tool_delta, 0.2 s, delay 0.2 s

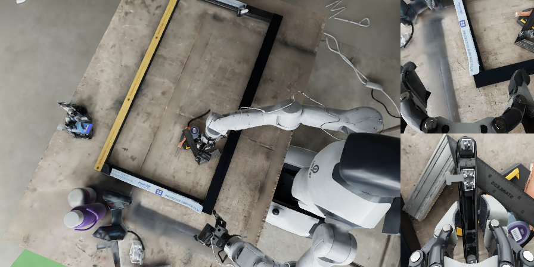R 21 1408 193, -28 90 -33, -90 -12 42, 28. L 20 1192 -170, -69 57 45, 56 2 83, 120. Camera 1451, 0 98 18, 100 0 0

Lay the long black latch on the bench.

R512502473500500500472
